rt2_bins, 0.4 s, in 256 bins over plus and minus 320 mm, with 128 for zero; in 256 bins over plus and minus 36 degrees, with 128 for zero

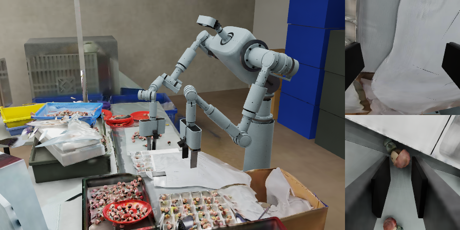R 520 14 20, 9 8 -99, 96 24 11, 23. L 456 407 134, 1 -1 -100, 1 -100 1, 88. Camera 999 1680 857, -32 -88 -34, -94 34 0

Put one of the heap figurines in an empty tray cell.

0 128 128 127 128 128 128 189 128 128 128 128 128 128 1
